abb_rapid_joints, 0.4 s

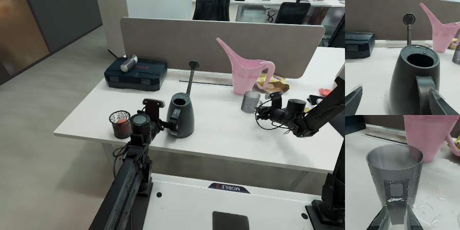R joints 10 110 38 55 -19 -5, 453 -174 63, 83 47 -30, 48 -87 -2, 19. L joints -2 0 0 -2 11 -1, 243 263 156, 97 -21 -8, -21 -98 4, 87. Camera -307 144 622, 75 11 -65, 15 -99 0
T_ROB_R: MoveAbsJ [9.5,109.6,38.2,55.2,-19.0,-5.1], vmax, fine, tool0;
T_ROB_R: g_MoveTo 19.2;
T_ROB_L: MoveAbsJ [-1.6,0.0,0.3,-2.3,11.2,-1.3], vmax, fine, tool0;
T_ROB_L: g_MoveTo 87.1;

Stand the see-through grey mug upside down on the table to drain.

T_ROB_R: MoveAbsJ [9.9,91.5,49.0,10.7,-13.9,-4.2], vmax, fine, tool0;
T_ROB_R: g_MoveTo 2.4;
